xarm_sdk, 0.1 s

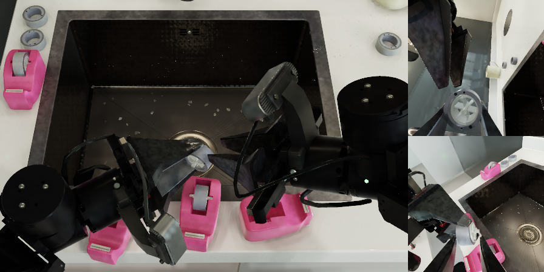R 250 -41 192, 38 82 -42, 81 -51 -27, 30. L 260 1 169, 45 -89 5, -9 -10 -99, 34. Camera -22 -2 686, 51 -2 -86, -3 -100 1
right.set_servo_cartesian([249.6, -40.5, 192.2, -147.3, -59.8, 28.7])
right.set_gripper_position(287)
left.set_servo_cartesian([260.4, 0.6, 169.3, -86.9, -7.1, -153.6])
left.set_gripper_position(331)

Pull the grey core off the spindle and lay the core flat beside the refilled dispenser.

right.set_servo_cartesian([254.3, -42.3, 183.9, -122.9, -41.4, 10.5])
right.set_gripper_position(291)
left.set_servo_cartesian([260.4, 0.6, 169.4, -86.9, -7.1, -153.5])
left.set_gripper_position(236)
